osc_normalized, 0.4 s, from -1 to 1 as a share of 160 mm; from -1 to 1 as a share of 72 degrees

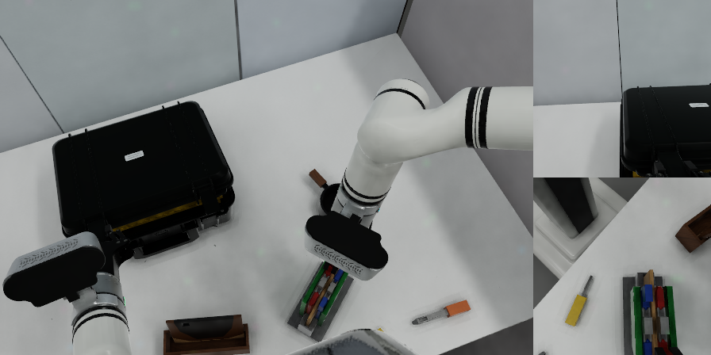R 283 -171 113, -11 13 -99, 78 63 0, 7. L 420 151 186, 82 3 -58, 3 -100 -1, 25. Camera 90 12 841, 45 -17 -88, -35 -94 0

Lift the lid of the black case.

[0.000, 0.000, 0.000, 0.000, 0.000, 0.000, 1.00, 0.233, -0.031, 0.404, 0.015, -0.008, 0.008, 0.64]
